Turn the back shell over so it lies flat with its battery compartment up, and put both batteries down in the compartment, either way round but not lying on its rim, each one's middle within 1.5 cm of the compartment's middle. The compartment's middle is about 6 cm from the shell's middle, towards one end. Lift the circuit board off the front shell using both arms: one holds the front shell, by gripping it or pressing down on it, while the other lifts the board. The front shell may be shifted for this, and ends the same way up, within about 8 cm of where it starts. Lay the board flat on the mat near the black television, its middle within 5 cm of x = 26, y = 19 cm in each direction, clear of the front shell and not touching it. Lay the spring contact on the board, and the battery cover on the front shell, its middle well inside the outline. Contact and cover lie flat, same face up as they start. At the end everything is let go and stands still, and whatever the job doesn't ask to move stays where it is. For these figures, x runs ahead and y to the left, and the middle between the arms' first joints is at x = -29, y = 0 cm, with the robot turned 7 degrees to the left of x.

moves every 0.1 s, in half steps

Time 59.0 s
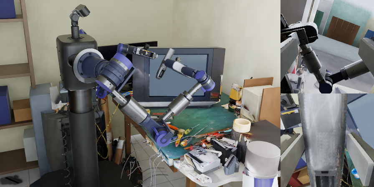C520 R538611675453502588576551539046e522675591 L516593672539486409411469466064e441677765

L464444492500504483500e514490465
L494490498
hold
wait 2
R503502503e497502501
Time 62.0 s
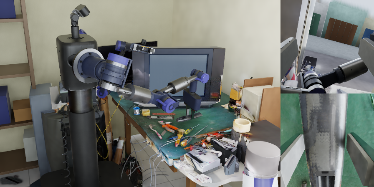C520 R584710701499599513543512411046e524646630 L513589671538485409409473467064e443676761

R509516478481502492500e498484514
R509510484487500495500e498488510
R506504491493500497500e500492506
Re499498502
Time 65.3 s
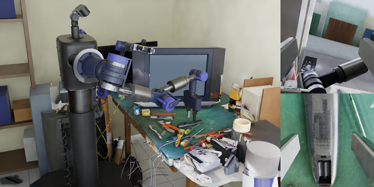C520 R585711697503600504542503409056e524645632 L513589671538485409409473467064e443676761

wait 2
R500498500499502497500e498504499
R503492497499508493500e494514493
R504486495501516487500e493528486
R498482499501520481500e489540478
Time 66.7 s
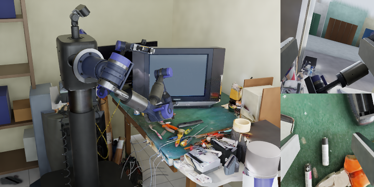C520 R551710701532594508522500402056e516668616 L513589671538485409409473467064e443676761

R442518494e494516483
R477508497e498506495
R494502498
R496502498
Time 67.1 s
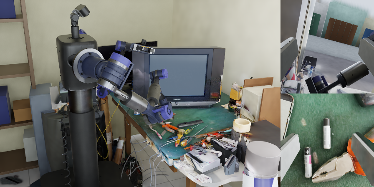C520 R546711700533594508523500403056e515669614 L513589671538485409409473467064e443676761

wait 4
R504512500500500500495
R509522499500500500495
R509526499498500499490
R506516500500500500490
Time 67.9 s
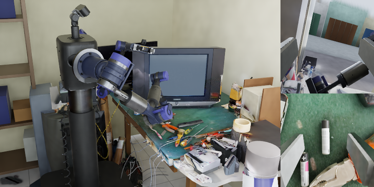C520 R547715700533594508523500403045e515670613 L513589671538485409409473467064e443676761

R502516501500500500490
R500520500500500500490
R500516500500500500490
R500510500500500500490
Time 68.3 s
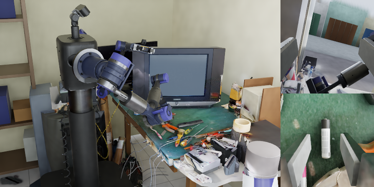C520 R547718701532594508523500403030e515671612 L513589671538485409409473467064e443676761

R500508500500500500492
R500506500
R498504499
R498502499500500500495
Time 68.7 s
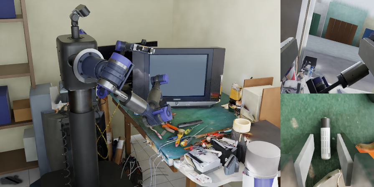C520 R547719700532594508523500403023e514671612 L513589671538485409409473467064e443676761

R500500500500500500495
R500500500500500500490
R500500500500500500490
R501500498500500500492
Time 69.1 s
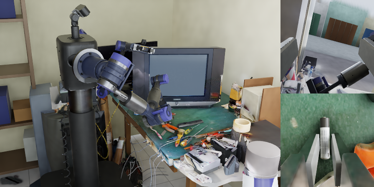C520 R547719700532594508523500403012e514671612 L513589671538485409409473467064e443676761

R500500500500500500493
R500500500500500500494
R500500500500500500495
R500500500500500500495
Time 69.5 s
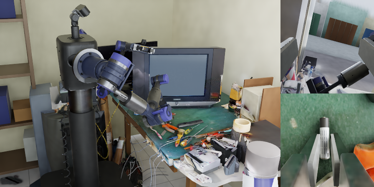C520 R547719700532594508523500403011e514671612 L513589671538485409409473467064e443676761

R500492500500500500505
R500484500
R500478500
R500474500
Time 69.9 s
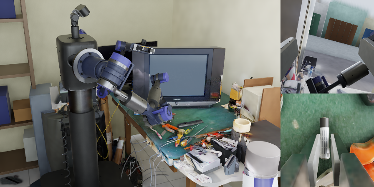C520 R547716700533594507523500403011e515670613 L513589671538485409409473467064e443676761

R502472501
R502472501
R499480502
R499492502
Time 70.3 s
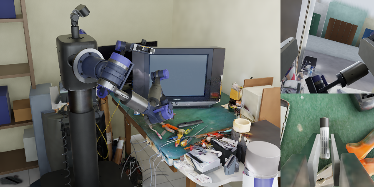C520 R548712700533594507522500402011e516669614 L513589671538485409409473467064e443676761

hold
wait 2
R508498497e501498503
R532494491496498505500e503492508
R554490485491494511500e506484517
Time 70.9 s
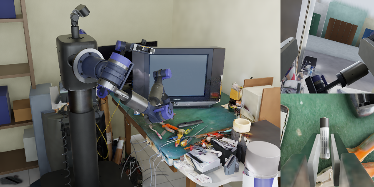C520 R552710699530595506524498403011e517668615 L513589671538485409409473467064e443676761

R567490478489492517500e510476523
R568492471489488521500e512472524
R558496470492486525500e512472524
R542500472493484527500e512470522
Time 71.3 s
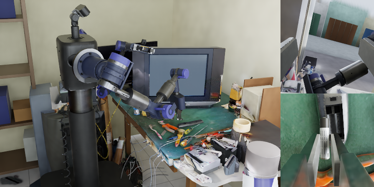C520 R566709692513599501535496407011e519662620 L513589671538485409409473467064e443676761

R525502476496482526500e511472520
R513502484500486522500e509480515
R506504491501492513500e505488509
Re501496503
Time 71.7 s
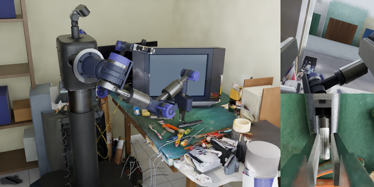C520 R569710689500600500544500410011e521658622 L513589671538485409409473467064e443676761

hold
hold
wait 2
R500510500
R500522500
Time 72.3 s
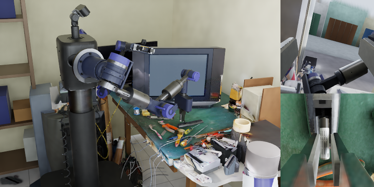C520 R569711689500600501544501410011e521658622 L513589671538485409409473467064e443676761

R500518500
R500516500
R500518500
R502514501
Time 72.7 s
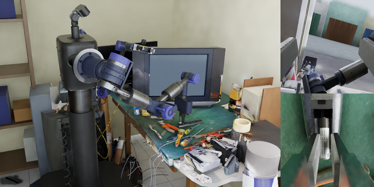C520 R569715689500600501544501410011e520659622 L513589671538485409409473467064e443676761

R504508500
R508504501
R512500503
R510500502
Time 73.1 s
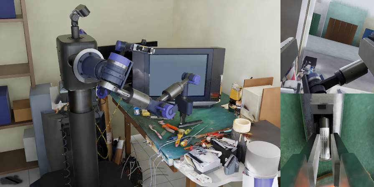C520 R570716690499600500544501410011e521658622 L513589671538485409409473467064e443676761

R508500501
R506500502
R504500502
R502500501500502500514
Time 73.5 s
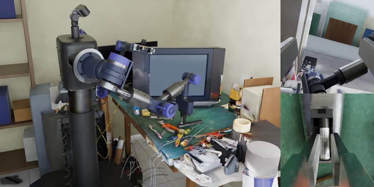C520 R571716691499600500544501410011e521658623 L513589671538485409409473467064e443676761

R500500500500502500508
hold
hold
hold
